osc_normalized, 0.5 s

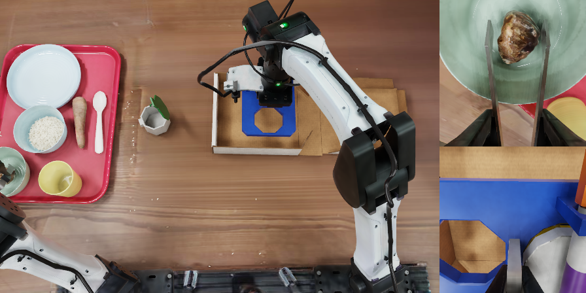R 391 -70 119, 0 0 -100, 100 -4 0, 8. L 230 518 97, -12 -16 -98, 77 -64 1, 34. Camera 45 44 905, 29 0 -96, -2 -100 -1

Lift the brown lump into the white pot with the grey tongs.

[0.000, 0.000, 0.000, 0.000, 0.000, 0.000, 1.00, 0.002, 0.003, 0.006, 0.004, -0.001, -0.003, 0.49]
